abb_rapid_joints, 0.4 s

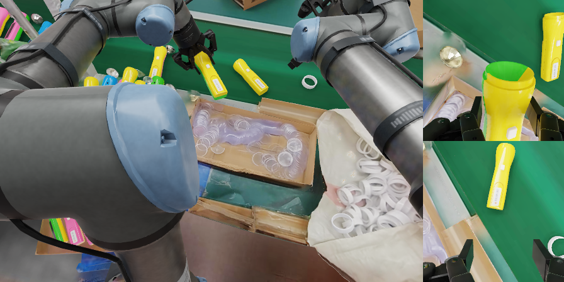R joints -71 -118 -79 -59 102 -39, 724 -85 213, 17 28 -95, 85 -53 -1, 64. L joints -75 -117 -85 -71 68 -22, 683 193 168, 6 -38 -92, 59 -73 34, 50. Camera 147 68 768, 42 8 -90, 20 -98 1
T_ROB_R: MoveAbsJ [-70.8,-118.3,-78.5,-58.6,102.4,-38.5], vmax, fine, tool0;
T_ROB_R: g_MoveTo 64.1;
T_ROB_L: MoveAbsJ [-74.6,-116.6,-84.8,-71.0,68.2,-22.5], vmax, fine, tool0;
T_ROB_L: g_MoveTo 49.8;

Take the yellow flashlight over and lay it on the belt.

T_ROB_R: MoveAbsJ [-65.9,-113.6,-87.4,-47.1,105.8,-33.6], vmax, fine, tool0;
T_ROB_R: g_MoveTo 64.5;
T_ROB_L: MoveAbsJ [-81.2,-117.6,-84.5,-59.5,69.7,-52.0], vmax, fine, tool0;
T_ROB_L: g_MoveTo 9.8;
